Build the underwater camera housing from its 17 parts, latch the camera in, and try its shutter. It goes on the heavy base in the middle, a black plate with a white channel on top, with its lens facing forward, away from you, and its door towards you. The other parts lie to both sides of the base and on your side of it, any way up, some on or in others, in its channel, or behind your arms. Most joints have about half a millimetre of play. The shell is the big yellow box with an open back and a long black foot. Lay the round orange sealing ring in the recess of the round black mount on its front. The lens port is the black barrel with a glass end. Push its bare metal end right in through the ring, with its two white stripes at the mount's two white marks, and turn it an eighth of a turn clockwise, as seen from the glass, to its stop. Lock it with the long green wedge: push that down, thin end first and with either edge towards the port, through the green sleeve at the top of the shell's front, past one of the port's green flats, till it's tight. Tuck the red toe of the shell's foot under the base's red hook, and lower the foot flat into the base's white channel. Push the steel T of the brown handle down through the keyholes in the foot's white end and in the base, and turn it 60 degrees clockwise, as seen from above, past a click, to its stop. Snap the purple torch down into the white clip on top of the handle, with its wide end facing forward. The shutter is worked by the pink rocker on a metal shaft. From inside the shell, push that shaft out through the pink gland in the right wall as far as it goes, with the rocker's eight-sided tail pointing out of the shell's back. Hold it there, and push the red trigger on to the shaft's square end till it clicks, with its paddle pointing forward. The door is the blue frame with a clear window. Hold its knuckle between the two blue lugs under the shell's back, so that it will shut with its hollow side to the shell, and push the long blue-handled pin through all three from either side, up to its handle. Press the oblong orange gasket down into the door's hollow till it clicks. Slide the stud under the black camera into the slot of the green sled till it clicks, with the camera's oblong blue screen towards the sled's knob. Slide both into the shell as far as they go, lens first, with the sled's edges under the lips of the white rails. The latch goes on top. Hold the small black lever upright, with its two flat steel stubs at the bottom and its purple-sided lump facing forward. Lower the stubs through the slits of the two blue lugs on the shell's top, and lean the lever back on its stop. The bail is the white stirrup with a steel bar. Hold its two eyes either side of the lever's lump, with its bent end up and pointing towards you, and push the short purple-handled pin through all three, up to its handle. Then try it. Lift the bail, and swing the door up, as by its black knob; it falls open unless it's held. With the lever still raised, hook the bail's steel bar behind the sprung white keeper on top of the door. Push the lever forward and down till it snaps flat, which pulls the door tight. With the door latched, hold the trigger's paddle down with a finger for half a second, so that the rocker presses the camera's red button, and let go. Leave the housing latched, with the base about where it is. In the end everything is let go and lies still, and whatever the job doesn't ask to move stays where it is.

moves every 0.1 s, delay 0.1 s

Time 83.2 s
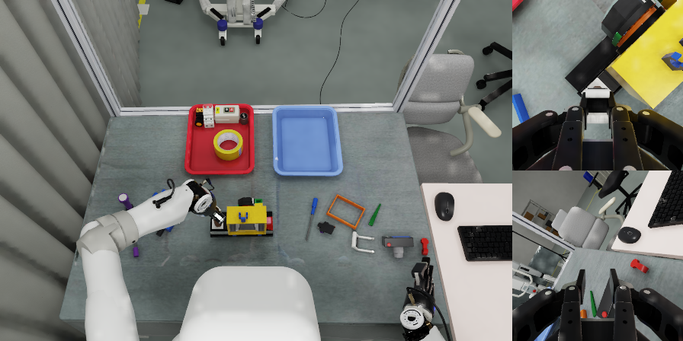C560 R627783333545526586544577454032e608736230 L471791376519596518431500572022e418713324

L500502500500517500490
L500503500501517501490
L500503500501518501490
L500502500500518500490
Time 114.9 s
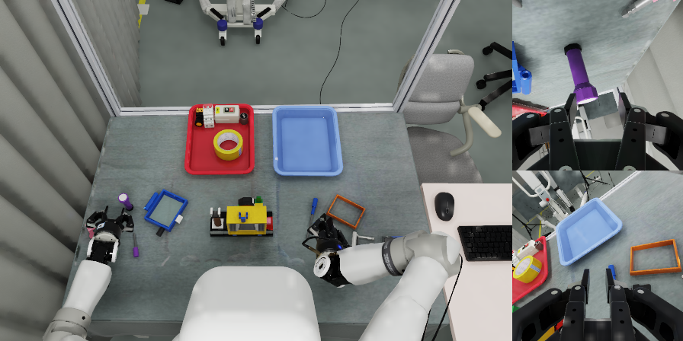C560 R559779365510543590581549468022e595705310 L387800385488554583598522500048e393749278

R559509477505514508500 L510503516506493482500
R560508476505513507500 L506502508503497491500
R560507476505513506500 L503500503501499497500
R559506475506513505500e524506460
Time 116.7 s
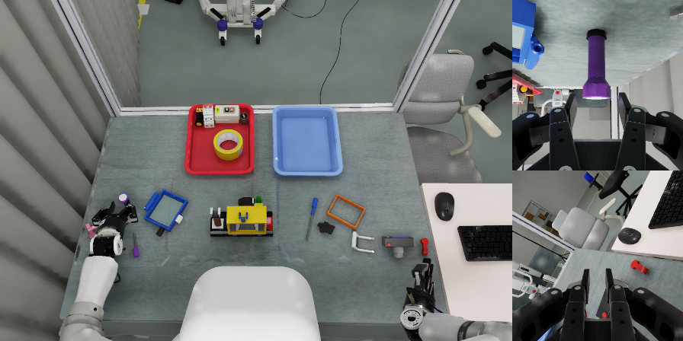C560 R627783333545526586544577454022e621709268 L390801390492550586600501509048e398752280

L481492460503500514500
L478490451503499517500
L479489447502499518500
L481489446501498518500
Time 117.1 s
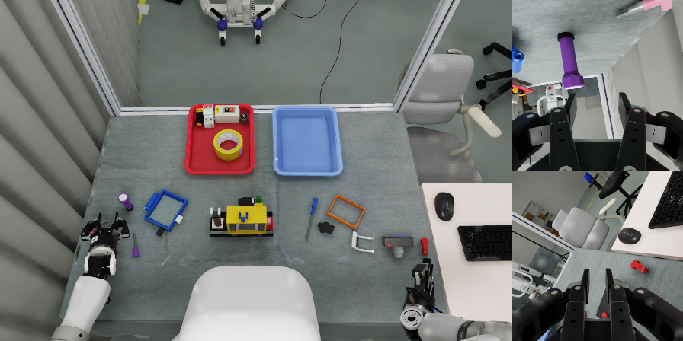C560 R627783333545526586544577454022e621709268 L383795375481541589597520511048e391751265

L482487446501498518500
L483487447500498517500
L484486447499497517500
L486485447499497517500
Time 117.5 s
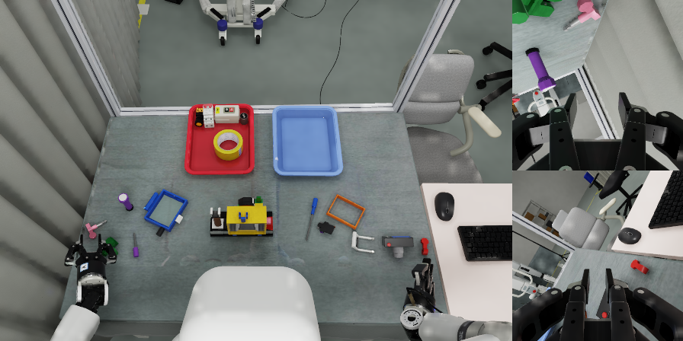C560 R627783333545526586544577454022e621709268 L374788354467532589588544517048e384744248

L490490458498498513500e502490463
L493494468498499509500e508498468
L496499481499499503500
L500502493
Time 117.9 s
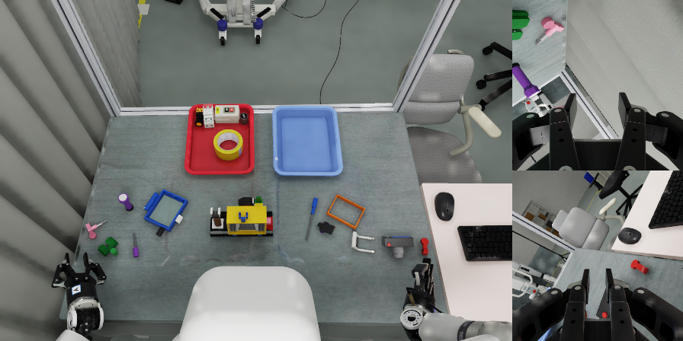C560 R627783333545526586544577454022e621709268 L370783340459526588579558520048e383740236

hold
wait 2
L505506512501499496491
L509512524501498491491
L514517539502497486494
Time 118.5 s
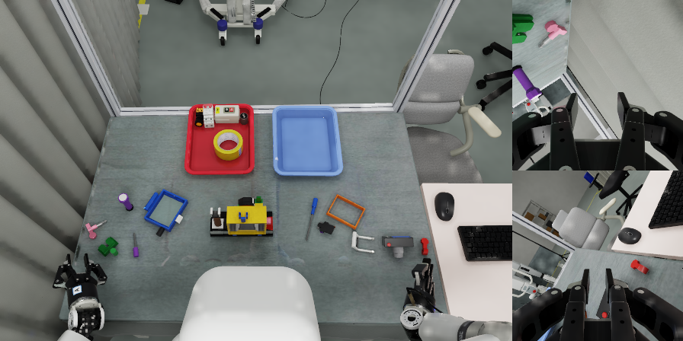C560 R627783333545526586544577454022e621709268 L371785342459528587581555520043e385743237

L517520549503497483500e532542534
L520520553503496482500e537541540
L519520552503494482500
L520519554502496482500
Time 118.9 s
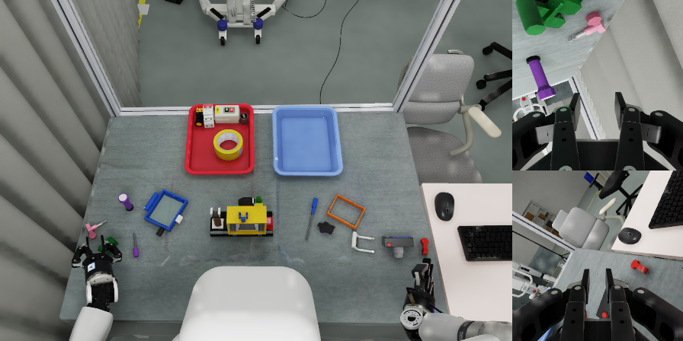C560 R627783333545526586544577454022e621709268 L378795359462536585590534526040e396756251

L521519554501497481500
L523517553500496482500
L525516553500495483500
L523511543500496487500
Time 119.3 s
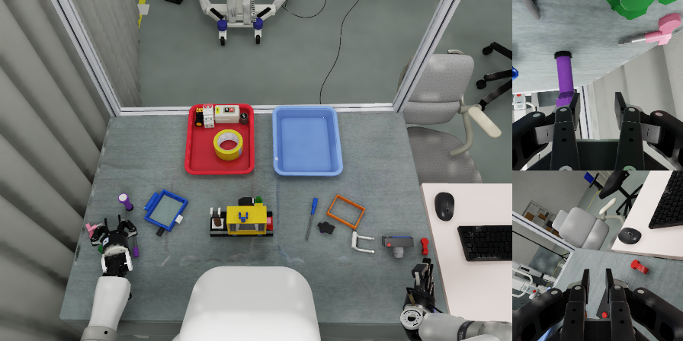C560 R627783333545526586544577454022e621709268 L386805380468546582594510531040e407761271

L519507532500496492500
L510503516500498496500
L506499507
hold
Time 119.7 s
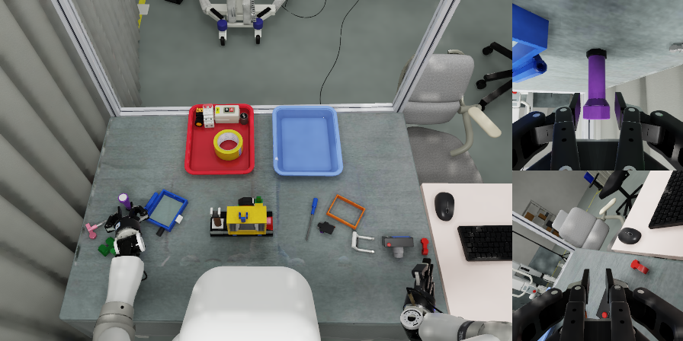C560 R627783333545526586544577454022e621709268 L392808390469550581594500535040e415761284

hold
L497505507
L495510514
L497508516
L498505515
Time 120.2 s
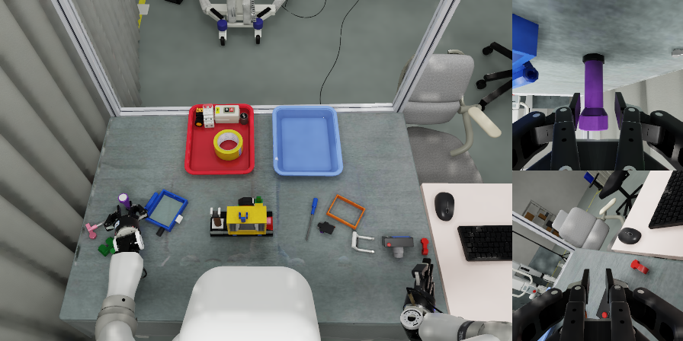C560 R627783333545526586544577454022e621709268 L390811393469550581594500535040e416759289

L498503511
L499501508
L501501505499500500461
L502500502499500500461
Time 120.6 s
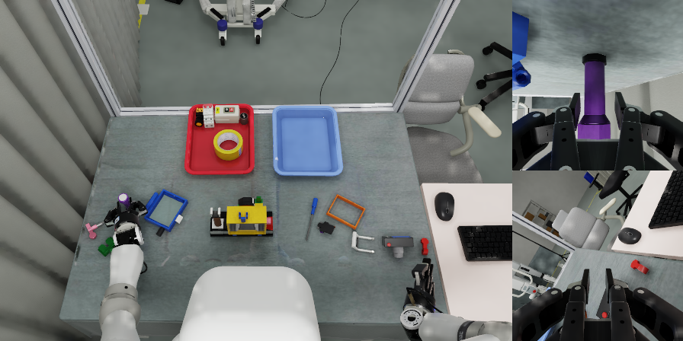C560 R627783333545526586544577454022e621709268 L389812397469550581593500535033e418755295

L502500501500500500475
L501500501500500500479
L501500500500500500479
L501499501500500500479
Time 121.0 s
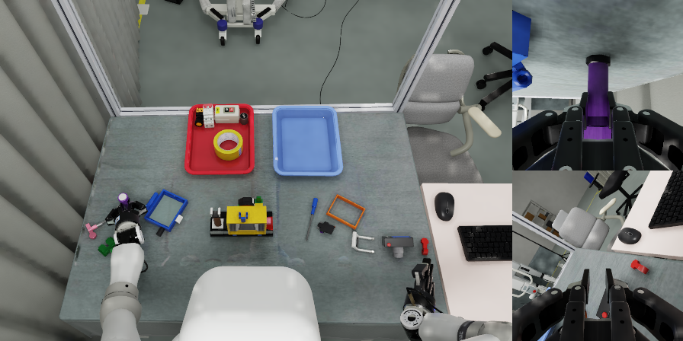C560 R627783333545526586544577454022e621709268 L390812397469551580593500536022e418755296

hold
hold
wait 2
R488494502501492498520 L500495500
R476488505502484496520 L500491500
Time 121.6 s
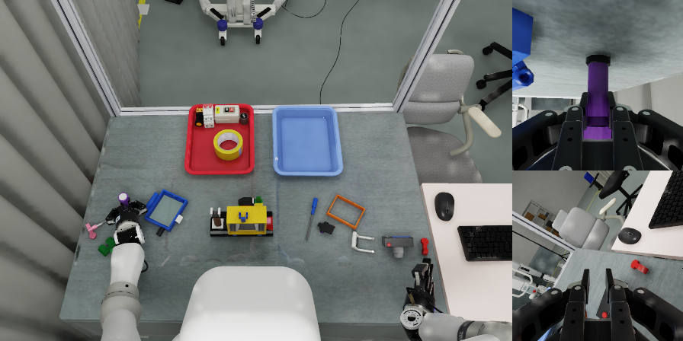C560 R626783333543525587546577456025e621708267 L390812397469551580593500536022e418755296

R467482505502478492513 L498483499
R458476507504473489500 L496478498
R455475507505472489500 L518473498511510499490
R455475507505472489500 L539472497521520498490
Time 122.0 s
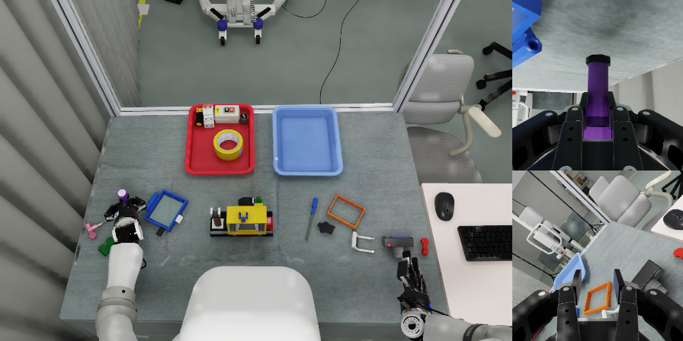C560 R609775337511517598567571480041e622705265 L393803398473548583595498532022e415757291

R455474506506473487500 L546478488520522496490
R455474505507473486500 L546476486519521495490
R453474505508473487500 L546474483519521494490
R453472506509474486500 L547474481518521493490
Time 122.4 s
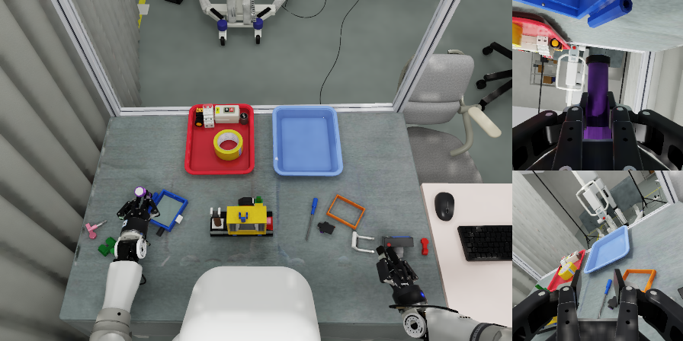C560 R589765339471511595580557518042e622701263 L413791395505520598599486498022e412762279

R452472505510475485500 L546475479516520493490
R453472505511475486500 L545474478515520493490
R452472504511475485500 L545473476515520492490
R450472503513476485500 L544473476514520492490
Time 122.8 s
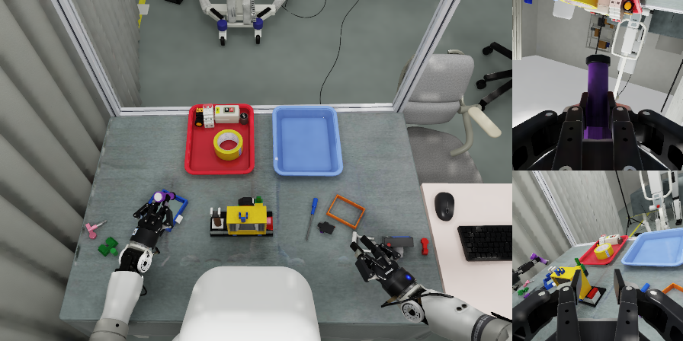C560 R568755340438510578576534556042e622698264 L434779386536493593591479463022e411763274

R449472501514476485500 L544473475514521492490
R448472500515476484500 L543471475513520491490
R448471499517478484500 L543470476512520491490
R448472497517478485500 L545469475513521491490
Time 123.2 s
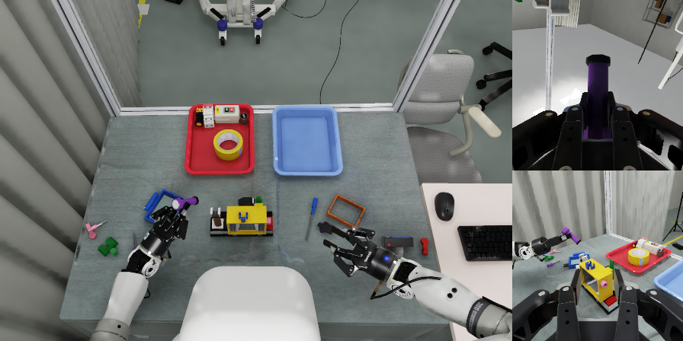C560 R546745340417516554555503583042e621696269 L452767375559469574572478434022e411763274

R448472495519479485500 L544468474512521490490
R448471494521480485500 L543469474511520490490
R459477494517485489500 L543468474511520490490
R469482495514490492500 L543467474511521490490
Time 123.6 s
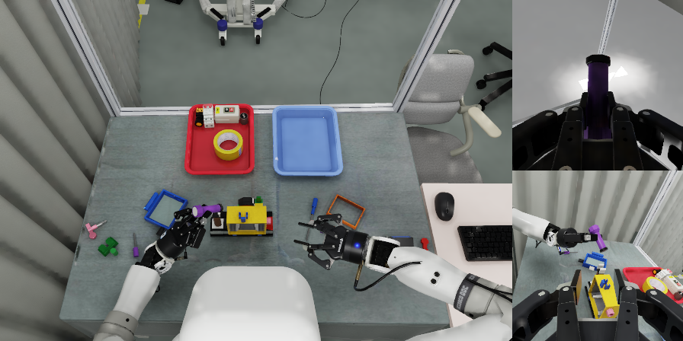C560 R526735338409525534526470592042e618695278 L471754363572449547545483412022e415763279

R485491497507495496500 L542467473511521490490e506491526
R495495499 L543467473510522490490e506488529
L541467472510522492490
L541466472510522491490
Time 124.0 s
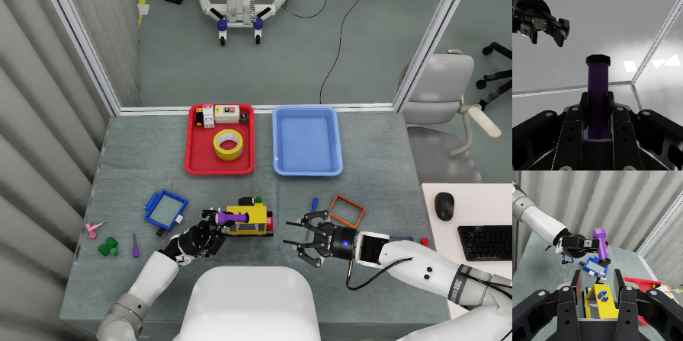C560 R520732338409527530518461590042e617694282 L488741350573433514513493401022e420760289

L533472477508517492490
L524479484505512495490e508488522
L511490492502507498490e499489515
L502497498
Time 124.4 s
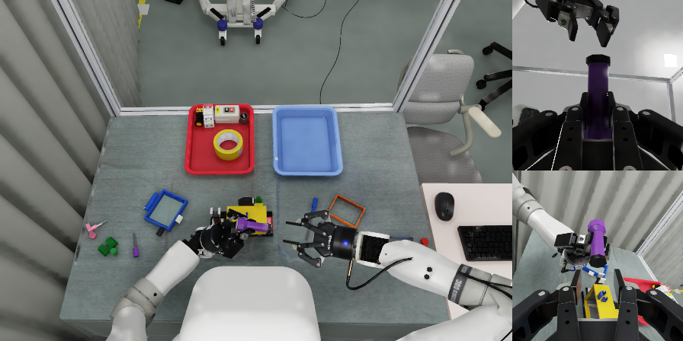C560 R520732338408527530518461590042e617694283 L501731341567426492490501401022e426758296

hold
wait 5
R489502502
R479505505
R477507504
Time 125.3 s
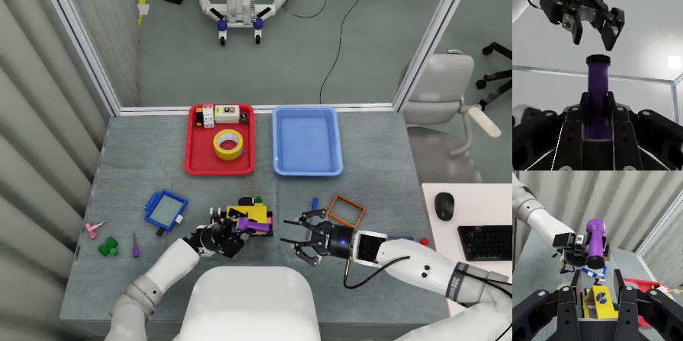C560 R517732339409527530518461590042e616694285 L501731341567426491489502401022e426756298

R481506504
R487505503
R491504502
R496502502500501500460
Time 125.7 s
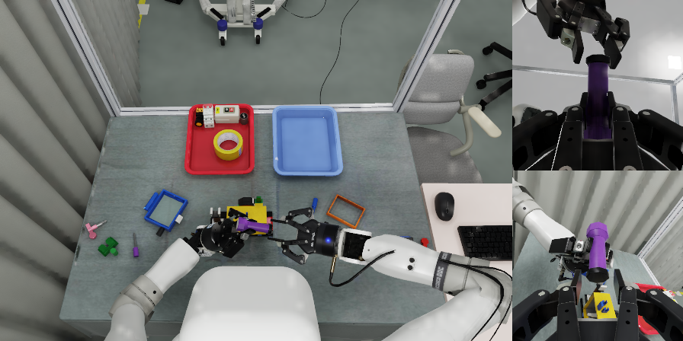C560 R510734340408527530518461590042e612696291 L501731341567426491489502401022e426756298

R499501501500501500460
R500501500500500500472
R500501500500500500473
R500501500500500500473
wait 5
L500500500500500500514
L500500500500500500510
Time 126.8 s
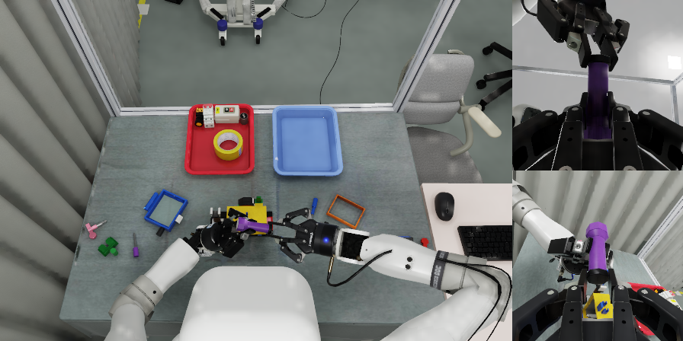C560 R510735341408527530518461590028e612696292 L501731341567426491489502401023e426756298

L500500500500500500508
hold
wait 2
L496505501
L491510501
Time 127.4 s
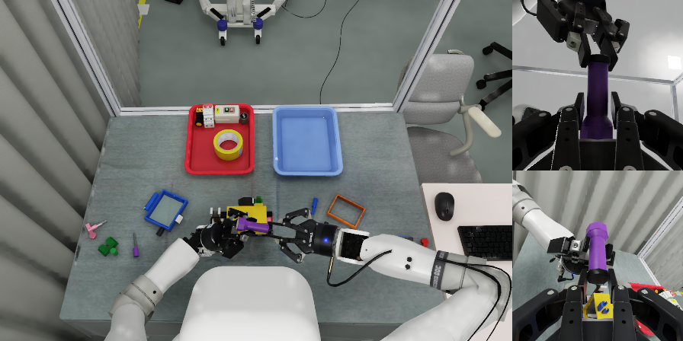C560 R510735341408527530518461590028e612696292 L500731341567426491489502401031e426756298

L485518502
L481523503e489490508
L489515502e491491508
L497505501
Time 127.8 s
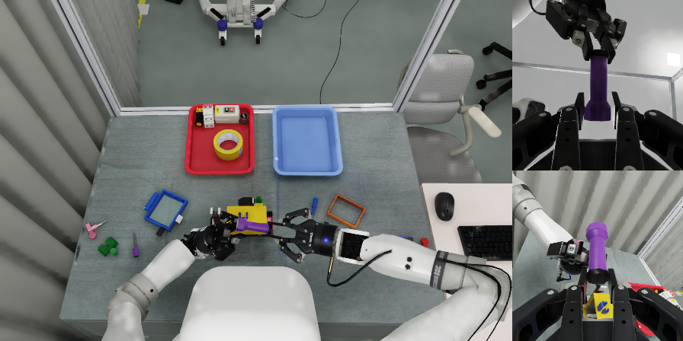C560 R510735341408527530518461590028e612696292 L495738342566426491489502401031e423755299

hold
hold
L491507501504492503500
L483513501507485507500
L470521501508479512500
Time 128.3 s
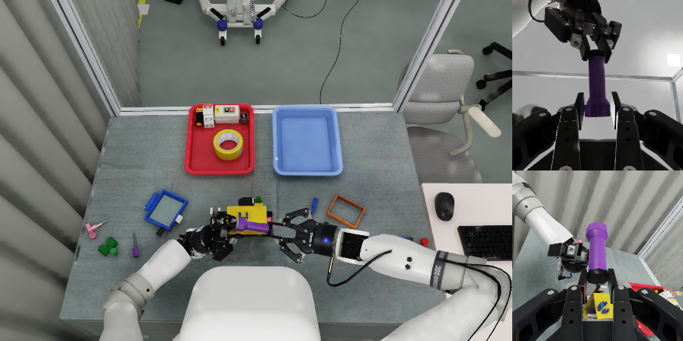C560 R510735341408527530518461590028e611696293 L492740342570429493496506400031e419754298

L462524501510475515500
R493507506493504504490 L455527502509474519500e450491466
R486514511486507509490 L453527502508474521500e452486465
R478524514480509514490 L450526502506475522500
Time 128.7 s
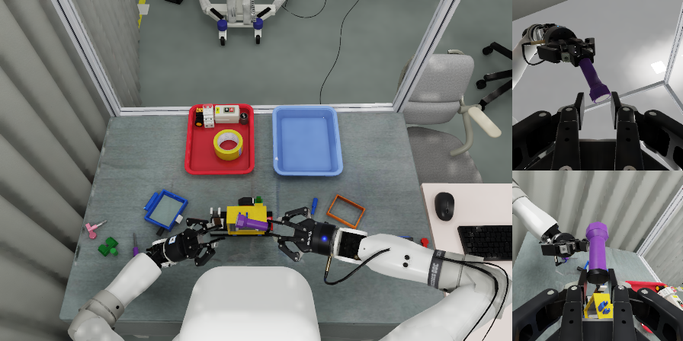C560 R508736343409525532524468592028e610698295 L477749344584447512528525407031e403752286

R473530518476513517490 L450526501505476523500
R470534517474514518490 L449526500504477524500
R470534516474514518490 L448525500503477524500
R470533516475516518490 L447524499502478524500
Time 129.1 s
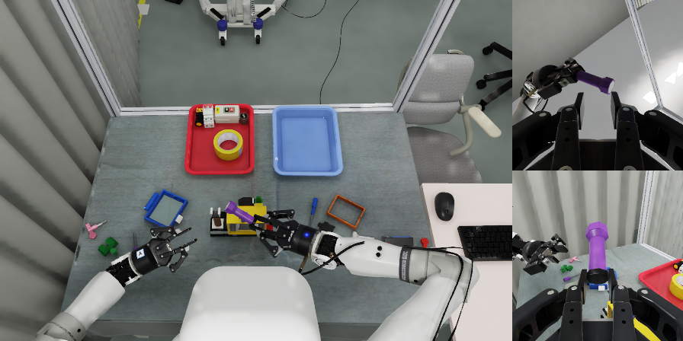C560 R498748351411514544546509589028e600712303 L457759346588474540548546425031e386744272

R469533516476517518490 L448524498502478525500
R469533515477517518490 L448522498501477525500
R469532514477518517490 L448521496500478524500
R469532513476519516490 L448520494500478524500
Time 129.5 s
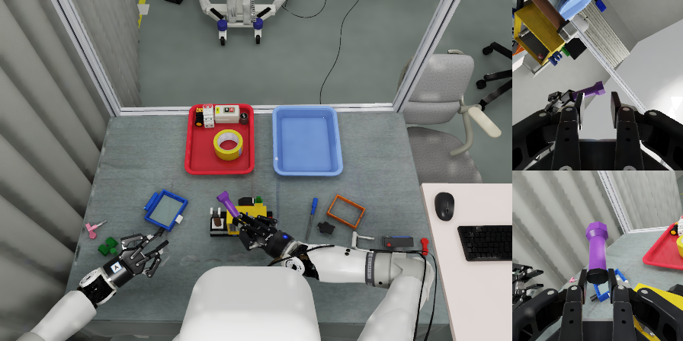C560 R487761360423510563558550564028e586730307 L434767348573501568550567445031e375731260

R469530512477520516490 L448519494500478524500
R470529512477521516490 L449518493499478524500
R470530511477521516490 L449517492499477524500
R476523507482516512490 L450515490498477523500
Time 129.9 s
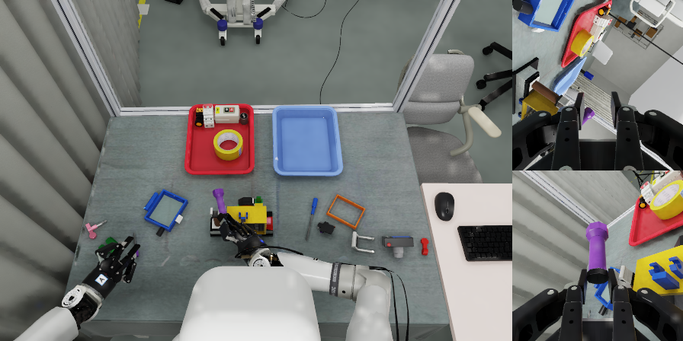C560 R476774367442519579557579523028e568746304 L412774347541521589539584462031e371721255

R482516503487512509490 L451515489498477522500
R491507503494507504490 L452513489498478521500
R495502499 L453512488497478521500
L452510487497477521500e504512487
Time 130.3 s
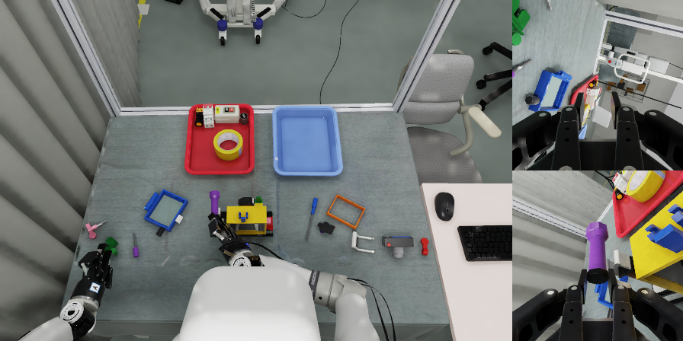C560 R470780369452526584550587503028e557753301 L390779344499529596520594472031e370717253

L452509486498477521500e507520485
L462510486498480516500
L474507490498486511500
L487502496500493506500
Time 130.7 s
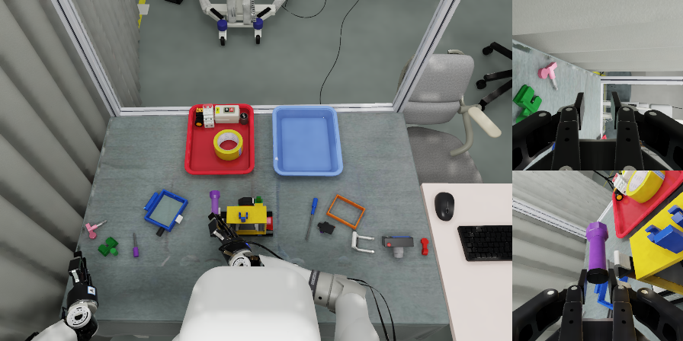C560 R470780369452525584550586503028e556753301 L372783339463527589501596472031e371722249

L496500500
hold
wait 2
R500503500
R500506501499499501490
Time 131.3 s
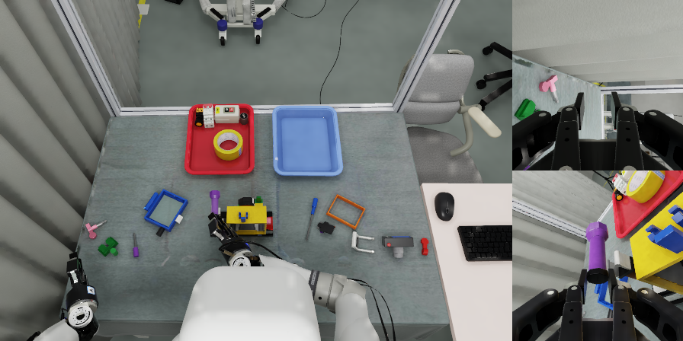C560 R470780369452525584550587502028e556753301 L370783339458525587499596472031e372724249

R500507500
R500508500
R500507499
R499506499
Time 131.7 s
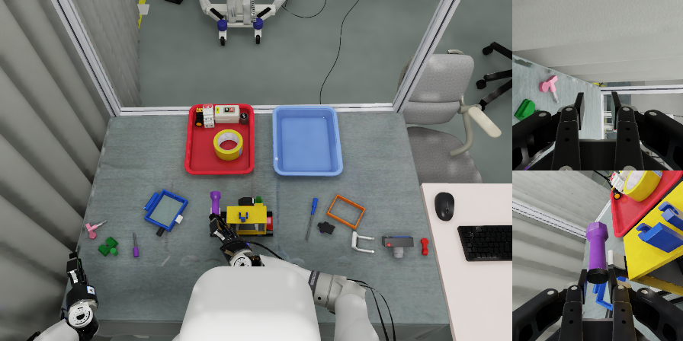C560 R470782369452526584549587502028e556753301 L370783339458525587499596472031e372724249

R499506499
R499507498
R499507498
R500510498
